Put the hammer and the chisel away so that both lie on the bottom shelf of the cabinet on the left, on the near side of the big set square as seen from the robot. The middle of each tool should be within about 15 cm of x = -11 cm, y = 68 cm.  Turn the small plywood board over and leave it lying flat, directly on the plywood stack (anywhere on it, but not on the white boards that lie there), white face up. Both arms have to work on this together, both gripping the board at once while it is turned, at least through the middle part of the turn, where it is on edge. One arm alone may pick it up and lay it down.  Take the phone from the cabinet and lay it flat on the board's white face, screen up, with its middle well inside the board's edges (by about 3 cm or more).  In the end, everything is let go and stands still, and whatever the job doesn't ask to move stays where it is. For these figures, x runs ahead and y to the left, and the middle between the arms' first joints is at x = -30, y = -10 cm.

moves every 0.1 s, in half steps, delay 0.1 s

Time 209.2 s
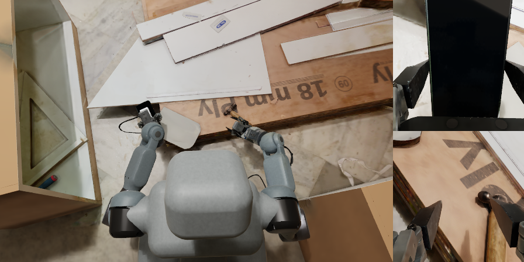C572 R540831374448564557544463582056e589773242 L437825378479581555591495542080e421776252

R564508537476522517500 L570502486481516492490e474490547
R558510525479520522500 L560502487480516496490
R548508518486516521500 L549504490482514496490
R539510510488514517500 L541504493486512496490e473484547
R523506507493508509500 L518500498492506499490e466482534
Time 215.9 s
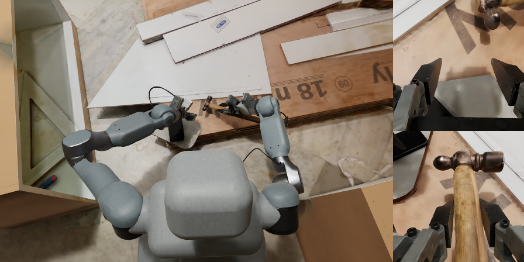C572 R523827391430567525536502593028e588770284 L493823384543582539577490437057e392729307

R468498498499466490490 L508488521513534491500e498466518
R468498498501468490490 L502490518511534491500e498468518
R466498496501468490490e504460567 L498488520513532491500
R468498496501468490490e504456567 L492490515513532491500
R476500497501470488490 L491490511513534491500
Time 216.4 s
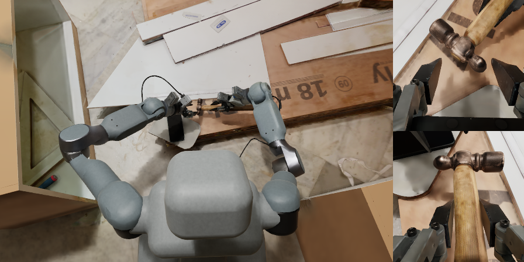C572 R514825390431572505506499600028e587763299 L497819387562572531552492415057e391723309

R488504499499484494490 L488496513508518497500
R484502498498488496490 L485498510506514497500
R486502498498488496490e500472534 L492492499507522493500
R480498500498486496490e502468538 L483494506509520495500
R496502502498492496490 L487498509506510499500
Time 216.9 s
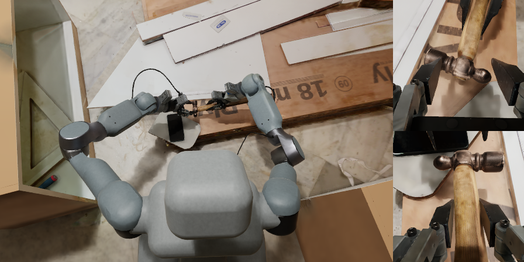C572 R509824389434575495490498599028e586756309 L495816387573565522532496405057e391721311

R498504502496496498490 L490498503504508498500
R488502499496496498490 L492496499506514497500
R484498500498494498490e497478524 L486496500506516497500
R486500500498494498490e501474524 L484496502506516497500
R498504504 L488496503504510498500
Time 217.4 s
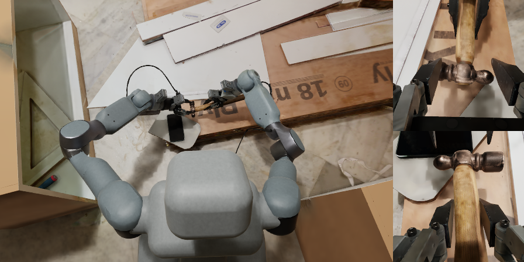C572 R506823389436576490484499599028e585752314 L493815387577562515520500402057e392721312

R502506502 L491500505
hold
hold
hold
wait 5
L524520505500500502500
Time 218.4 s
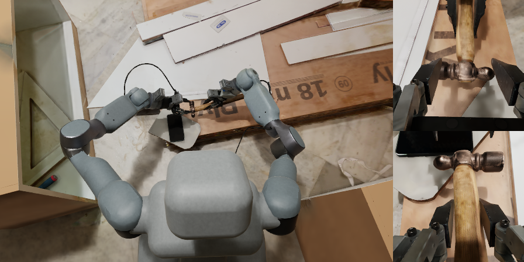C572 R506824389437577490483500599028e585750316 L492814387578561514517501401057e393721312

L547538509500498504500
L546538503
Re511486507 L530532503
Re515482510 L523532509
R508500501 L522524504500500502460
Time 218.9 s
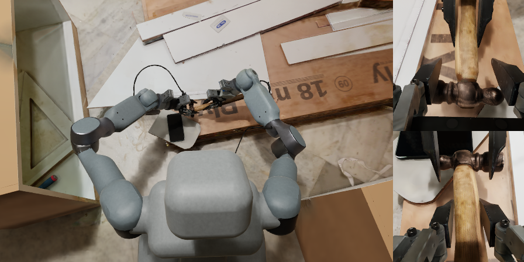C572 R505824389436576490484500599028e585749316 L501821389577563514517501402057e399725316

L512516501500500502460
L502508504500498500460
L500504502500498500473
Re511484509 L498504502500498500473
Re509484509 L498502502500500500473
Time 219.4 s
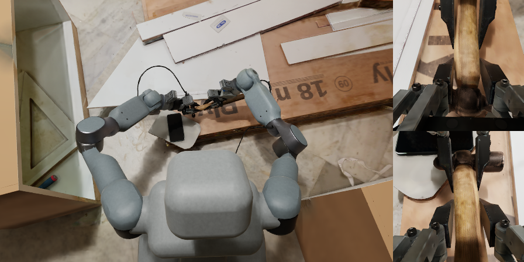C572 R506824389437577490484500599028e586748317 L503823389577563514517501401028e402727317

R498498500500498500540
R498500498500498500540 L498504500
R502496500500500500540
R510498497498502500540 L504492504
R520474500498500498535e530474505 L504492504
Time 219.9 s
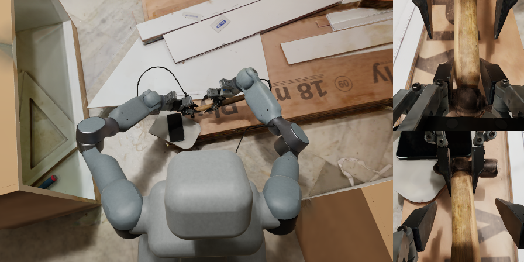C572 R505822390436576490483499599071e588746318 L502825389576564514517501401028e402727317

R526454503500500498524e539464508 L504492504
R534442506502500496510 L499494508502496496490
R530442499 L495496509505494494490
R528438501 L491502507505494494490
R526440505e533458508 L485504512511488489490
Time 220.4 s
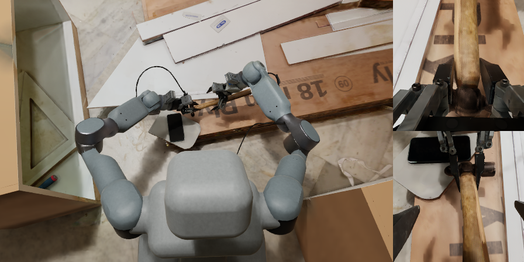C572 R511809391437577490484500599101e595739319 L502824391577561518520503402028e400728316

R526446505e533454508 L479500524518480484490
R522474500 L465504526518476482490
R512494497 L465504524520476480490e481544454
R507506495 L461504526522474480490e485546452
R506508497e509478507 L453506527520472482490
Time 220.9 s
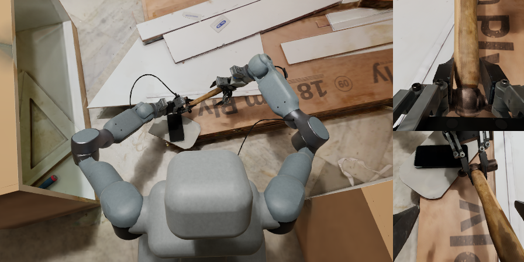C572 R514798392436576490483499599101e600733320 L495823398580544542539515409028e396734308

R506508497e511472507 L449506524520470484490
R510512497 L447504524522470486490
R504506498 L442506518519470488490
R502504498 L438506517517468490490
R502504498 L434506515517466490490e501544452
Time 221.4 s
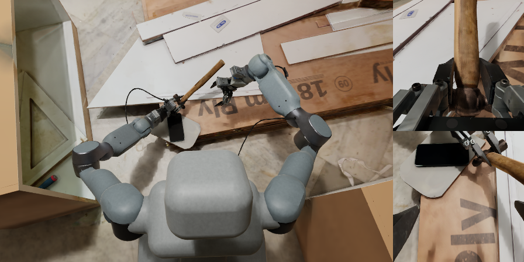C572 R515799391437577490483499599101e602730320 L481823406569523569565524428028e395743298

Re507474509 L434504511517466492490e506548448
Re507472509 L429506506513462491490
R506502503 L429502504511462491490
L434502497511464493490
L438500493509466495490e511536455
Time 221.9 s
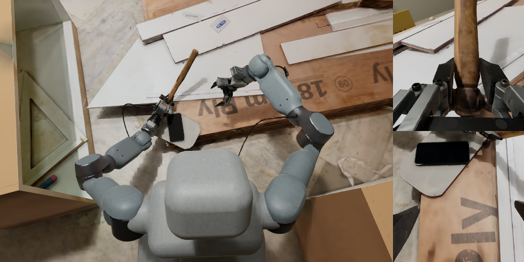C572 R515800391437577490484500599101e603727321 L462823409542508590586527457028e396752288

L437500489507466495490e510536449
Re503478508 L429500488505462493490
Re505476509 L431502484503462492490
R506500501 L438502481503464494490
L440500479503466494490
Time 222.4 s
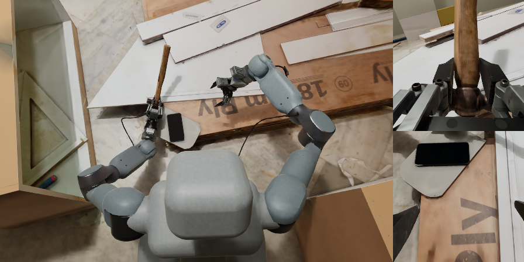C572 R515799391437577490483500599101e603725322 L443823408510502600597524490028e398759279

L438502477501466494490e517528460
L438502475499466494490e519528458
L435502472499464492490
Re501482506 L437500471499466492490
Re501480508 L439500469499466492490
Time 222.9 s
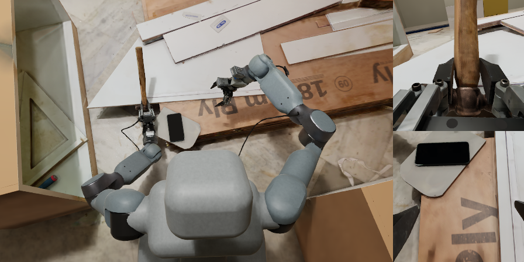C572 R515799391437577490484500599101e604724322 L425823402477502597596518522028e401764272

L447500470499470492490
L459500475499476494490e517518476
L468500478498480496490e517516476
L483500486500488496490
L487500490500492498490
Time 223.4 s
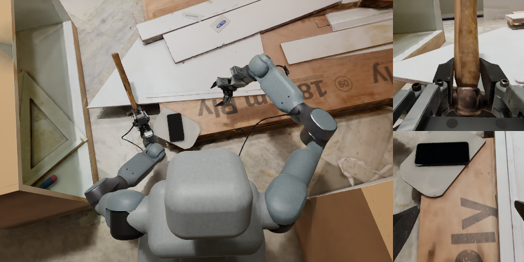C572 R515799391437577490484500599101e604722323 L413823396455505589589513544028e405767267

L483500488498492498490
Re499484506 L483500486498492498490
Re499484506 L489498491500492498490
L491500491500494498490e509508489
L493500491500494500490e510508487
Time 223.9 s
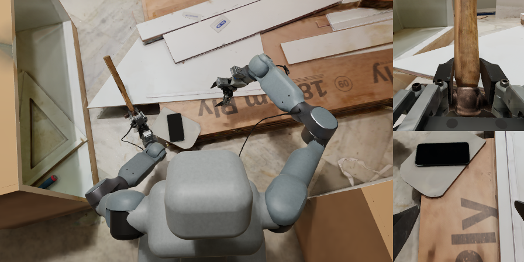C572 R515799391437577490484500599101e604720323 L408823394448507585585510551028e405768267

L489500491498494500490
L491500493498494500490
L494498495
hold
Re499488506 L506500499
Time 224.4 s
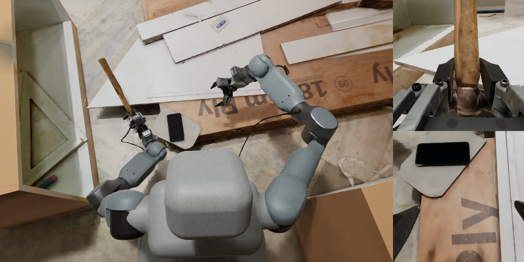C572 R515799391437577490484500599101e604720323 L405823392444508582583510555028e407769265

Re500490504 L506500499
L504500498
hold
hold
hold
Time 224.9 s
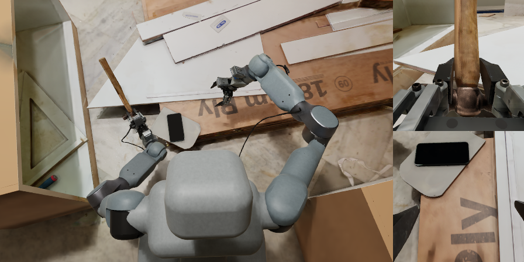C572 R515799392437577490484499599101e604719324 L406824392444508582583510555028e407769265

hold
hold
hold
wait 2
L483500490500490496490
L464502480499480492490
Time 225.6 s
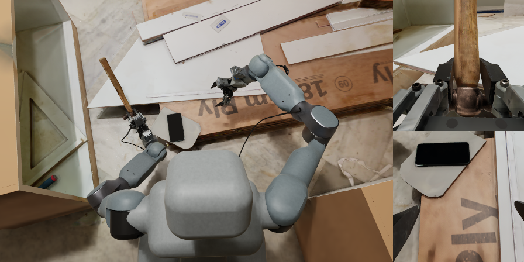C572 R515799391437577490484500599101e604719324 L406823392443508582582510556028e407769265

L447504470499472490490
L442502465499468488490
L440506461498466486490e526516483
L442504461498468486490e533520480
L440504457500466486490
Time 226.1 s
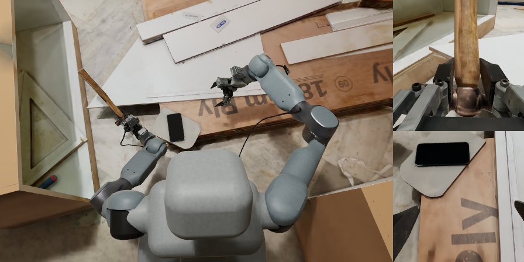C572 R515799391437577490484500599101e604719324 L392824383426516565566504575028e410771263

L439504455500466486490
L444506457500468486490
L444504457500468486490e534516486
L447506456500468486490e542520483
L445508450500468484490
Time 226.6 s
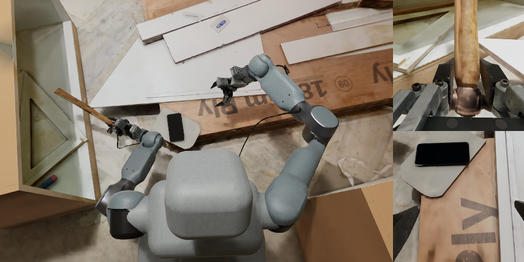C572 R515799391437577490484500599101e604719324 L378826372413526541542499591028e416774261

L444508447500470484490
L447504450502470486490e529512491
L450506448502470486490e539516490
L452512444502470484490
L450510442502472484490
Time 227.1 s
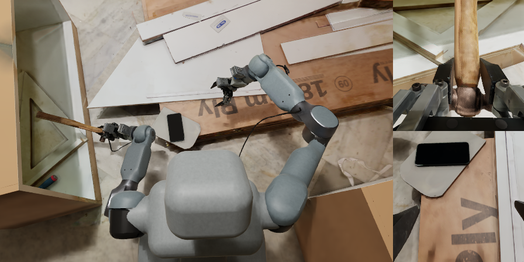C572 R515799391437577490484500599101e604719324 L364828359409538517516494599028e423777259

L454508446502472484490e524508499
L454506444502472484490e532510502
L458510443502472484490
L456508441502472484490
L458510443502474484490
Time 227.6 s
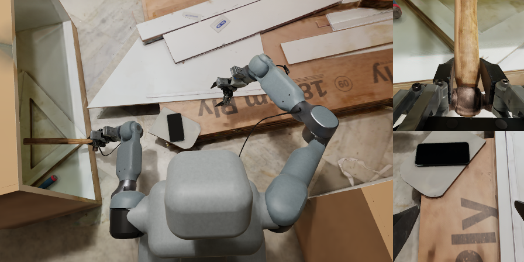C572 R515799391437577490484500599101e604719324 L353830344414551495490493599028e427778259

L458506445504474484490e519504506
L460508443504474484490e525506511
L464512442504474482490
L465510438504474482490
L465508438504474484490
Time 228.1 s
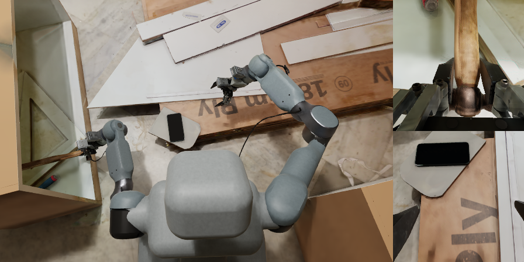C572 R515799391437577490484500599101e604719324 L343833329426563477467494594028e429778261

L467508438504474484490e510500517
L469512438504476482490e514502522
L473516437504474480490
L475518439504476482490
L478522445504478484490
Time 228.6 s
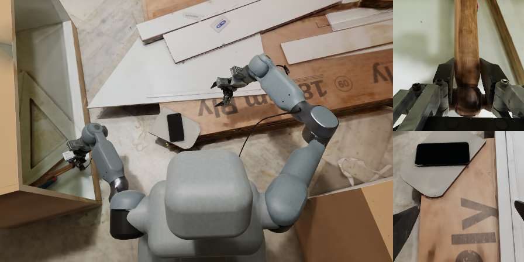C572 R515799391437577490484500599101e604719324 L335835313442574465446498584028e429778264

L485536458504484486490
L489546469503488490490
L496554485501494494490e508498519
L501556494e513500524
L506546503
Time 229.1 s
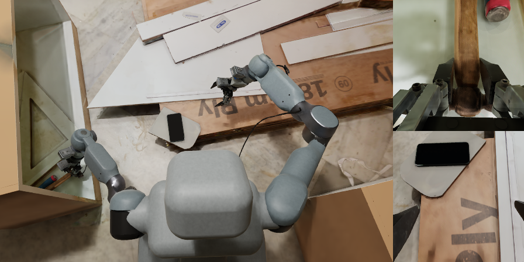C572 R515799391437577490484500599101e604719324 L331845305452578461437501578028e429777268

L506536499
L500522500
L500514502
L500506502500500500523
L502506500500500500524
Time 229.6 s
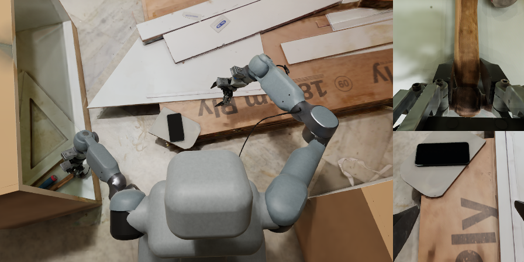C572 R515799391437577490484500599101e604719324 L332850305453579460437501578028e430777270

L504498500500502500521e513502508
L504492502500502498507e515502508
L501468512500506498500
L492444515500510502500
L481420526497518506540
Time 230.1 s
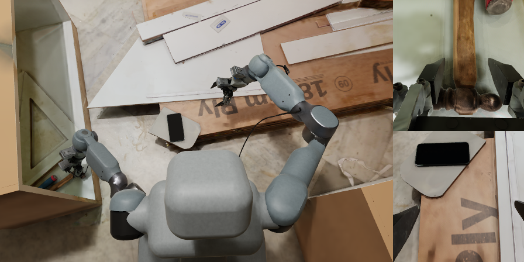C572 R515799391437577490484500599101e604719324 L331845306451578461439502579049e431777271

L474408533495524507540
L481440524497516506540e506500505
L495482509500504502523e511500509
L510512503502500496511
L506510503
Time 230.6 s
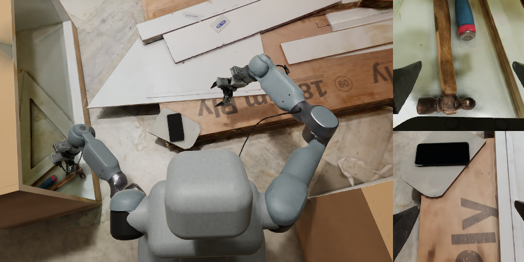C572 R515799391437577490484500599101e604719324 L326830310444575465448501585099e431777271

L506508503
L506510501
L504508500
L502504500
hold
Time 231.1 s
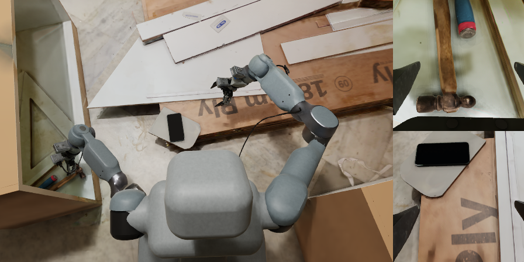C572 R515799391437577490484500599101e604719324 L327831310444575465448501586101e432777271

hold
hold
hold
hold
hold
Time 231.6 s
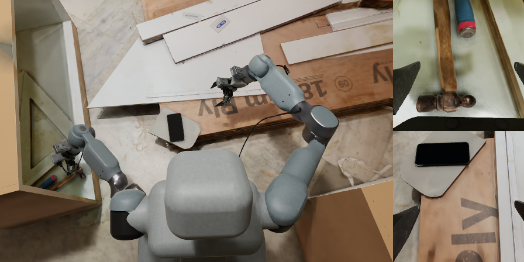C572 R515799391437577490484500599101e604719324 L327831310444575466448501586101e432777271

hold
hold
hold
hold
hold
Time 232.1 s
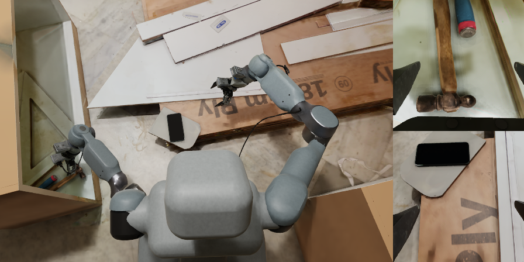C572 R515799391437577490484500599101e604719324 L327831310444575466448501586101e432777271

hold
hold
hold
hold
hold
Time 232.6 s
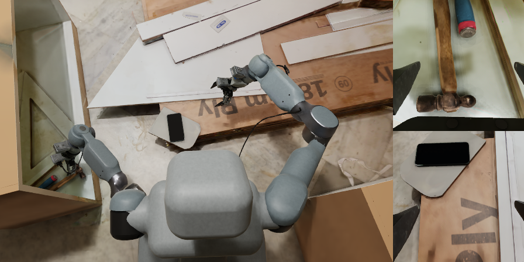C572 R515799391437577490484500599101e604719324 L327831310444575466448501586101e432777271

done
